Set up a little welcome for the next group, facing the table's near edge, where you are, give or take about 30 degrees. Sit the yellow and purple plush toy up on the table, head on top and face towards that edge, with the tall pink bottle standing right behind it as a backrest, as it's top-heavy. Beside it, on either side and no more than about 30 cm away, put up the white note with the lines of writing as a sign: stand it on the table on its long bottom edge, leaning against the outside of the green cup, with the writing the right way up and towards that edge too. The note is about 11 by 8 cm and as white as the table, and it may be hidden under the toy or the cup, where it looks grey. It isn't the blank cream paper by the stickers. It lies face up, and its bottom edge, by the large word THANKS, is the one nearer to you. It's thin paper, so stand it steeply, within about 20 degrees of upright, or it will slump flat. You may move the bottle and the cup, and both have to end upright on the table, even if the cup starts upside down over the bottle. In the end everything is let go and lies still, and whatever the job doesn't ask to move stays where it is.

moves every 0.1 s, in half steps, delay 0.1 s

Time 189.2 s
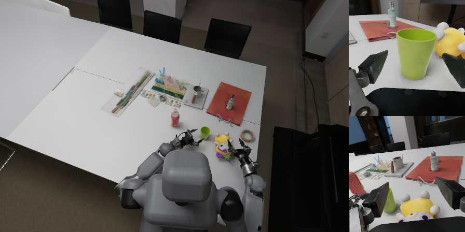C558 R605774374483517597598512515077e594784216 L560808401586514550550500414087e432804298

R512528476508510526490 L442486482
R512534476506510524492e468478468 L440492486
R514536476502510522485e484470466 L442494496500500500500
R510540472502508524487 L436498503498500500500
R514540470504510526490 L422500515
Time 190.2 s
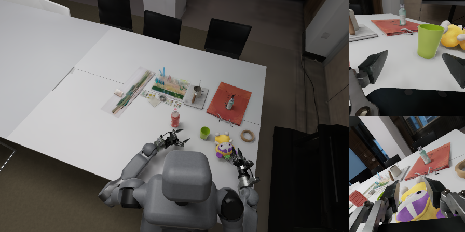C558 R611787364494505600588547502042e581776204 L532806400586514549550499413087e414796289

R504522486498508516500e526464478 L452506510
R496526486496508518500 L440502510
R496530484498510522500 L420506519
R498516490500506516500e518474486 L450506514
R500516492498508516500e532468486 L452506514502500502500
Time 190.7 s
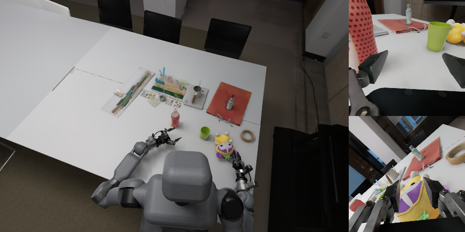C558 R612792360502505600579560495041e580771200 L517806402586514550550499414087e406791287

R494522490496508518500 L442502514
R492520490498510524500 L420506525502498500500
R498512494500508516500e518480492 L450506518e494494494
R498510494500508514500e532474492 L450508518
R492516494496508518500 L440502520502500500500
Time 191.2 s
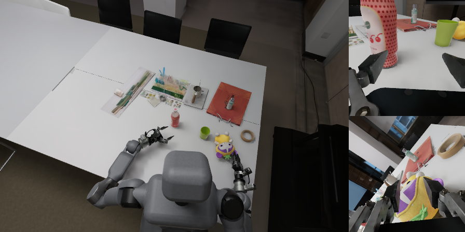C558 R613795358510507599568572488041e583766198 L505806405586513549549500413087e402788287

R492516492498510524500 L422502527
R494508496500506516500e516486496 L450504520
R498510496500508516500e526482496 L450500520
R494512496498508518500 L440496520
R492514494498510522500 L422494531
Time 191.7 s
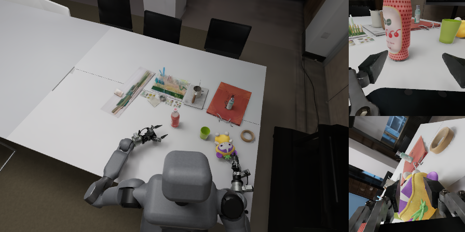C558 R613798357516510598555582482041e586763197 L491806409586513549549500413087e399785287

R496506496500508514500 L450496522
R498506498500508514500e524488500 L454496520
R500506498500508516500e534484500 L452494516498500500500
R490510498498504516500 L444494522
R494508496500506514500 L456494518e500500504
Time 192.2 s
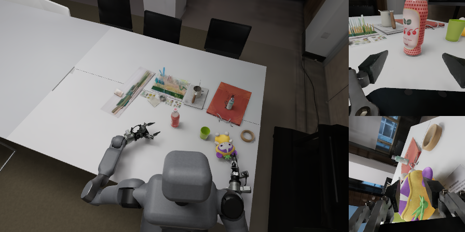C558 R613800356522514597541589478041e588762197 L478805414586513549549500413087e396782289

R498504496500506510500 L466496514e502502502
R498502498500504506500e524490502 L478496510
R500504498500508518500e522492502 L488500506
R494516496500512530500 L494500502
R496508496500510520500 L496498502
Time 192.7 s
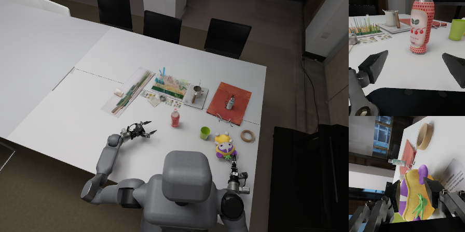C558 R613802355527517595527593475041e589761197 L473805416586514549550500413087e396781290

R498506496500512520500e502502502
R500508496502516526500e506502502
R492508498500510520500
R494508498500510522500
R498508496502516528500
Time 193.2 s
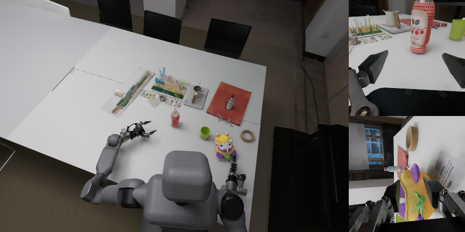C558 R613805354533524591505596473041e588762197 L472804416586513549550500413087e396781290

R498504498502512522500e512502504
R498500500502504510500e526494504
R496498502
hold
hold
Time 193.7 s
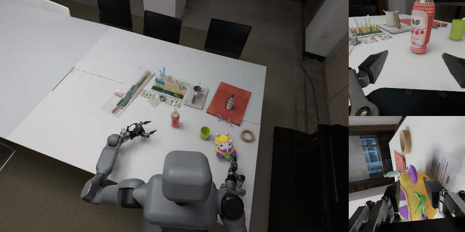C558 R613806353536527589492596474041e588763198 L472804416586513549550500413087e396781290

hold
R502506508
R508510518500504500500
R516512532
R518510538502504502500e522546536
R520510536e520540534
R512506526502502500500
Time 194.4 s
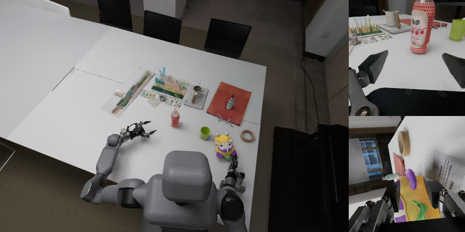C558 R616809358538527588491596474041e590770202 L472804416586513549550500413087e396781290

R510504520
R508504518
R508504518
R508504516
R508504514
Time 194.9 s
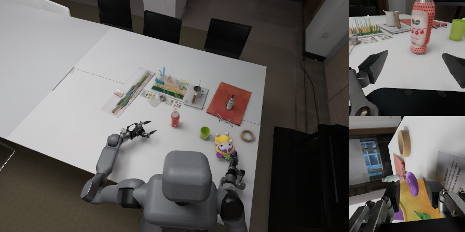C558 R618810363538527588490596475041e592775207 L472804416586513549550500413087e396781290

R508504514
R508504516
R504502512
R502500506500502500460
R502500500500502500460
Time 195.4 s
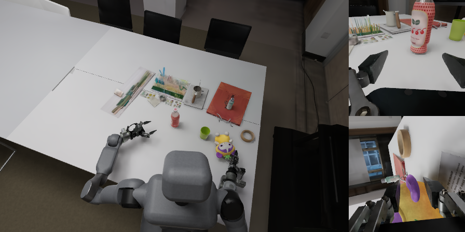C558 R619811366539527588490596475036e593777209 L472804416586513549550500413087e396781290

R500498502500500500468
R500500500500500500485
R500500500500500500486
R500500500500500500487
R500500500500500500487
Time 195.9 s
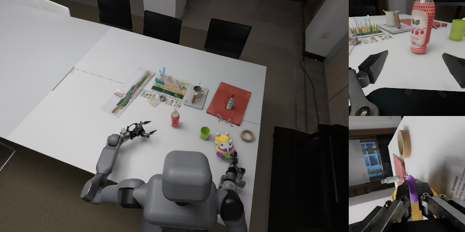C558 R619811366539527588490596475013e594777209 L472804416586513549550500413087e396781290

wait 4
R500482500
R500466500
R500434502502498498490
R498414502502494496490
R490416502506480488490e516464478
R482430502506468482490e520448470
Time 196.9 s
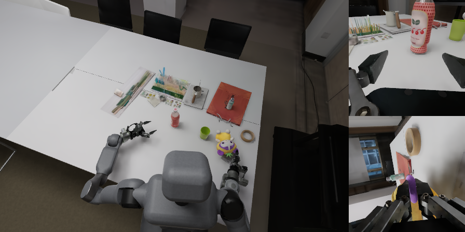C558 R618799366535526590493596475013e597774208 L472804416586513549550500413087e396781290

R488458496504468480490
R486466498506468478490
R484478498504466480490
R484480498504466480490
R484478500506466478490
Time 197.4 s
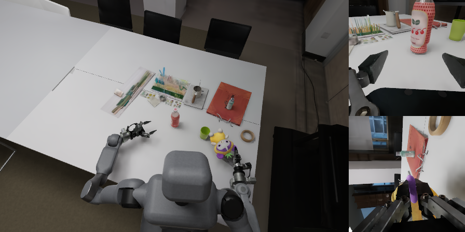C558 R612789367509517598515597481012e604761203 L472804416586513549550500413087e396781290

R482480502506466478490
R480480504504468478490
R478480504506468478490
R472478506508466480490
R472482506506466480490
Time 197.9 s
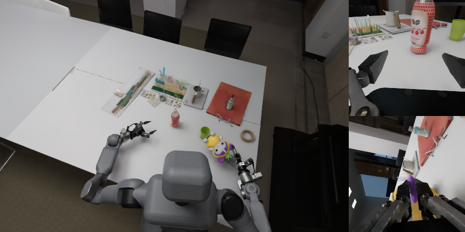C558 R605784367481512597536593495012e614753205 L472804416586513549550500413087e396781290

R470482508506466478490
R468480510508466478490
R464482512508468478490e546494538
R460482514508468478490e548492544
R454478518508466478490
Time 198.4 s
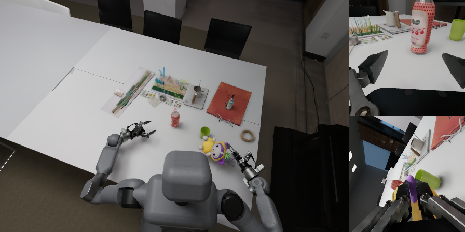C558 R595780369455513588552585514012e626749214 L472804416586513549550500413087e396781290

R452480520508466476490
R448482520510468476490
R444482520510468478490
R436484521508466476490
R432486523508466476490e559456588
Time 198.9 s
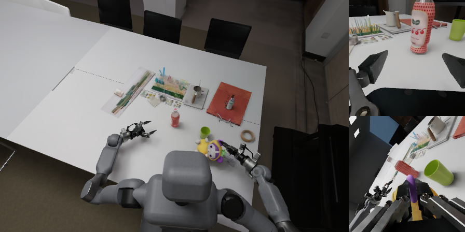C558 R582777373435519573561571536012e639744228 L472804416586513549550500413087e396781290

R428488523508468476490e555448594
R426492523506470476490
R448494516504480484490
R448492516504482484490
R440496520504478480490
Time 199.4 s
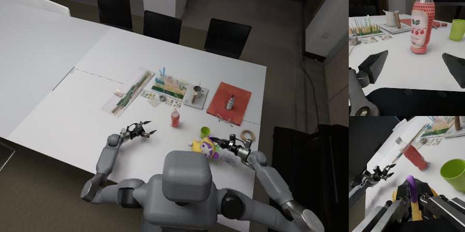C558 R567775378424529558562558553012e650734249 L472804416586513549550500413087e396781290

R442490518506478482490
R444494518504480482490
R436496521504480480490
R436494519504480482490
R436496517504480482490
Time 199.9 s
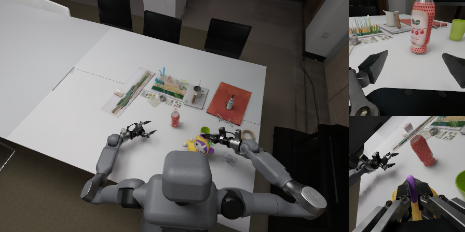C558 R553774383420540546560546565012e654720271 L472804416586513549550500413087e396781290

R434496523504480480490
R432496521504480480490
R432498521504480480490
R430500521504480480490
R430498521504482480490
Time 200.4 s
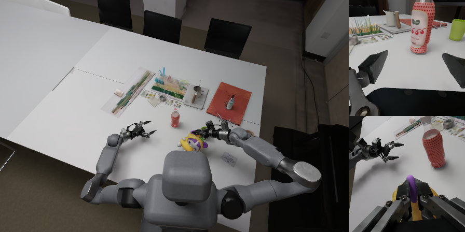C558 R537774388422552534556534576012e649704295 L472804416586513549550500413087e396781290

R430502521504482480490
R428502523506480480490
R428504523504480480490
R428504523504480480490
R426506525504480480490
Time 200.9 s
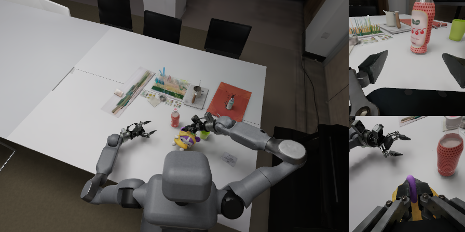C558 R520775394428565524548522585012e635692317 L472804416586513549550500413087e396781290

R426506525504482480490
R426506525504482480490
R426508523506480480490
R430508523506482482490e400460555
R452506516502488490490e424464533
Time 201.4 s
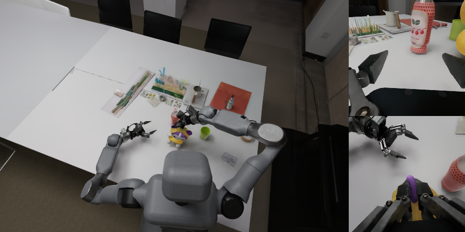C558 R503777400437576516536511593012e616683334 L472804416586513549550500413087e396781290

R466504516502492490490
R470506518502492490490
R464504512502490490490
R470504510502492492490e448482514
R474504508502494494490e454482510
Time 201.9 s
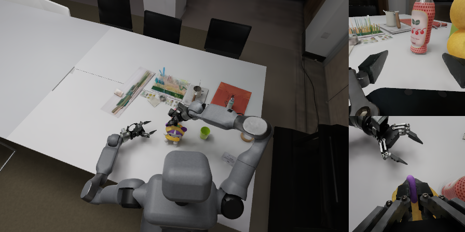C558 R495779403443581512530507595012e601678340 L472804416586513549550500413087e396781290

R482502508502496494490
R484500508
R484500506502496496490
R484502504502496496490
R482502502500496496490
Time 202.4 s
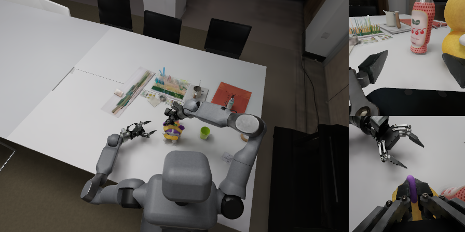C558 R491779405446584512527504596012e593676342 L472804416586513549550500413087e396781290

R488502502
R494500500
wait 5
R498504506502500500490
R498508514504502498490
R500512520
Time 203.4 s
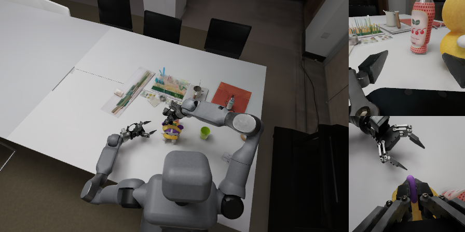C558 R489780406448584512526503597012e590676343 L472804416586513549550500413087e396781290

R500514522504502498490
R502514522504504496490
R502512516
R502506510
R504508512502502498490
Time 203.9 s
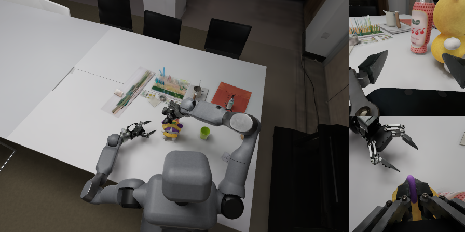C558 R489782410450585515528500596012e588677345 L472804416586513549550500413087e396781290

R504512512
R502514512
R502512512
R502506506500500500530
R502502502500500500530
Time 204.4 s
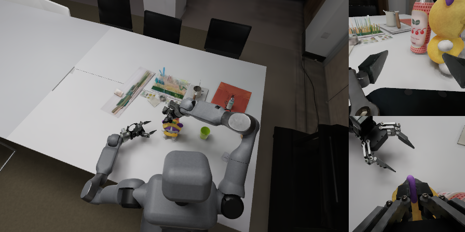C558 R489784412450585516528499596013e587679346 L472804416586513549550500413087e396781290

R502502502500500500526
R502502502500500500510
hold
hold
hold
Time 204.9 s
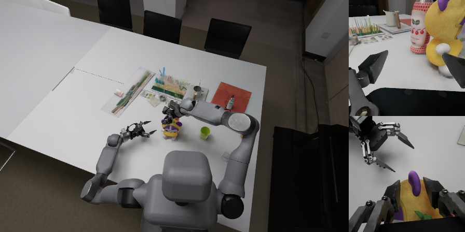C558 R489784413450585516528499596041e587678345 L472804416586513549550500413087e396781290

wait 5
R506486498
R510470496
R520444496
R524426494
R542422490502502500500
R558430484
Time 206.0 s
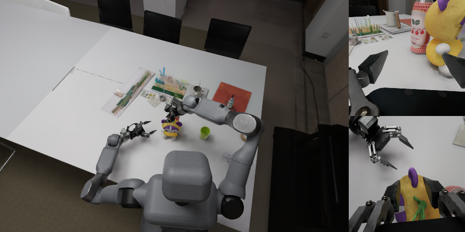C558 R494774411450585515528499596041e591674341 L472804416586513549550500413087e396781290

R570464481500504498500e536460450
R574494483500506496500e528466458
R576508481498504494500
R552504486
R550504486498504498500
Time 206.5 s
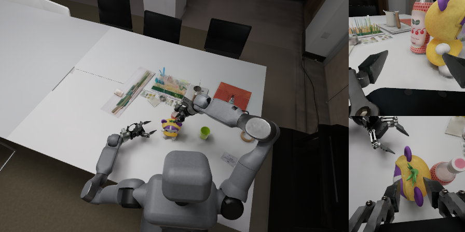C558 R510769407453587516531499595041e600666331 L472804416586513549550500413087e396781290

R558508480e518478468
R572508481498504498500e520476460
R554506486
R550506486500504498496
R558510480500504498500
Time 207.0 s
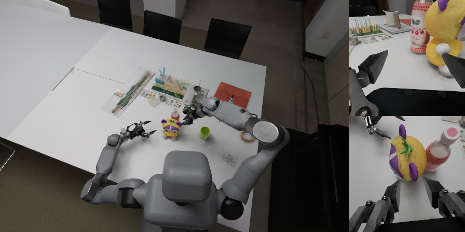C558 R523771403455588516533500594040e605663325 L472804416586513549550500413087e396781290

R572512479498504496500e526490464
R548506484e510486476
R548506486500502498500
R558512480500504498500
R572516477498506498500
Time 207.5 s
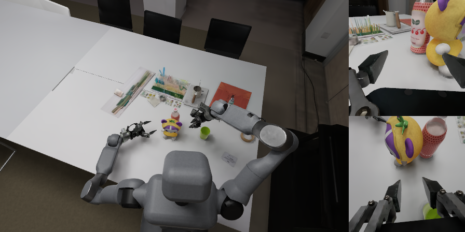C558 R537774399457589516535500594038e610662319 L472804416586513549550500413087e396781290

R546510482
R544510482498502498495
R554516476498502496495e518498474
R568520475
R546512482
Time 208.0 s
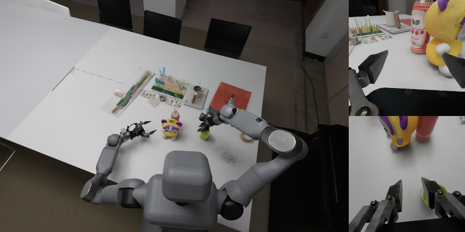C558 R552778394460590516537500593034e617663312 L472804416586513549550500413087e396781290

R544516482500504498500
R550522476500504496500
R562528470498504496500
R540516480
R540518480500502498500
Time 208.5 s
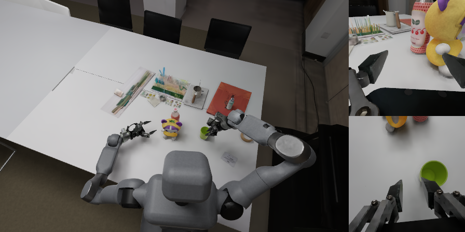C558 R565784389463591516540500592033e623664306 L472804416586513549550500413087e396781290

R550524476500502498500
R560532470498504498500
R538522480
R538522478500504498500e528520476
R548528476500504496500e534524470
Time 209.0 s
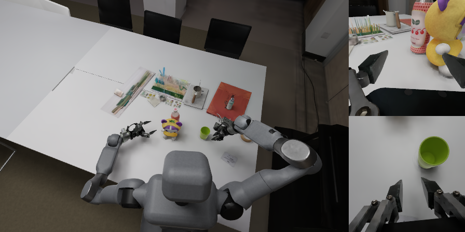C558 R576790383465592516541500591033e628667302 L472804416586513549550500413087e396781290

R556534470
R536522480
R538522480498504498500
R548526478498506496500
R558534472498506498500
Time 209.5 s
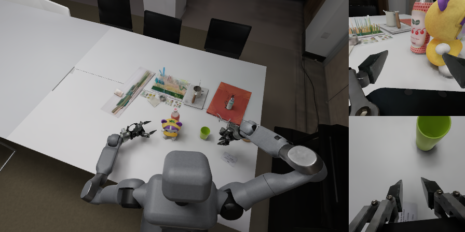C558 R588797378468593516543499590033e634671296 L472804416586513549550500413087e396781290

R538522482e520518476
R540524482500506498500e520520476
R550526480500508498500
R558534472498508498500
R540522482498506498500
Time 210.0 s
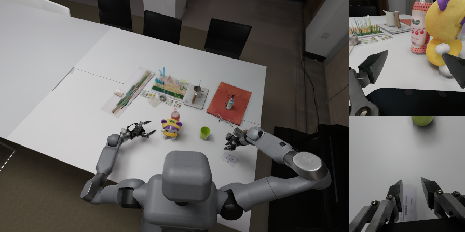C558 R600805372471594516547499588033e638675291 L472804416586513549550500413087e396781290

R540522484498508498500
R546526482498508498500
R548530480498508498500
R538524484500506498500e514518482
R522512492e512514486
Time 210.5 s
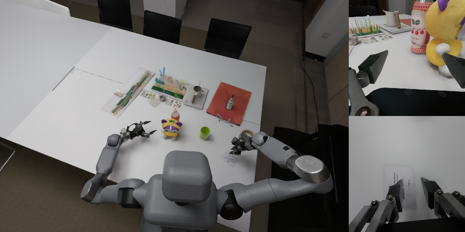C558 R611812367473595516552500585033e641678288 L472804416586513549550500413087e396781290

R510514498
R508518500
R506522498
R504518498500502500500
R504514500
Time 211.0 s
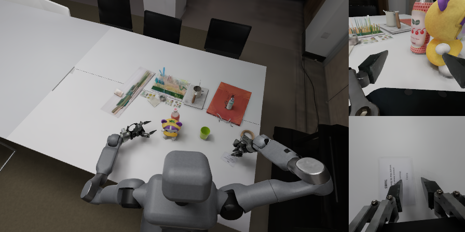C558 R614816365474595516553500585033e643681287 L472804416586513549550500413087e396781290

R502512502
R504512502
R502514500
R502510502
hold
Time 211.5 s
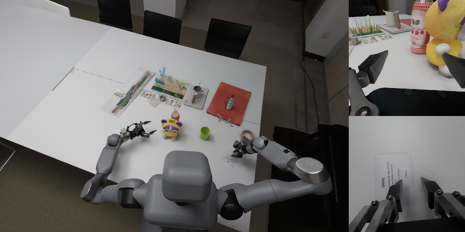C558 R615820365474595516554500584033e643683288 L472804416586513549550500413087e396781290

R498498504
R498498504
R498498504
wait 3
R496504498
R494510498
R494510496
R494512494
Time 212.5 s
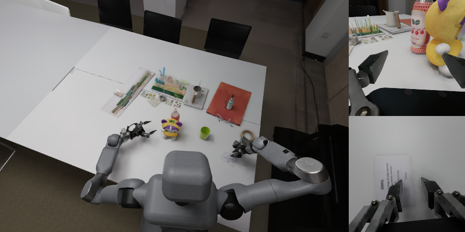C558 R614821365474595517554499584033e644684289 L472804416586513549550500413087e396781290

R494512496498498500500
R494510494
R498512498
R498514498
R498512498
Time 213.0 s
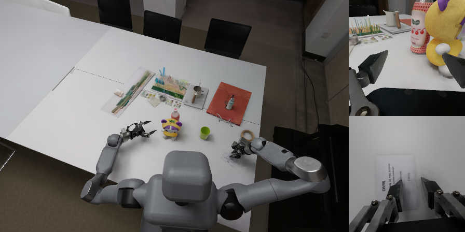C558 R613823365474595516553500585033e644685290 L472804416586513549550500413087e396781290

R500512498
R502514500
R502512500
R500500500
R500500500
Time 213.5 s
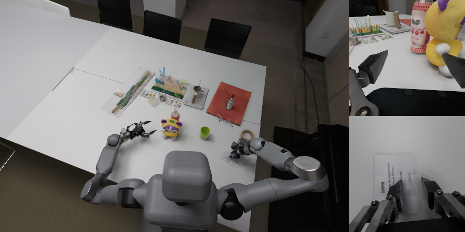C558 R613825365473595516553500585033e644687291 L472804416586513549550500413087e396781290

R502500500
R502500498
hold
R502502498
R502502498500500500466
R502502498500500500466
R502502498500500500476
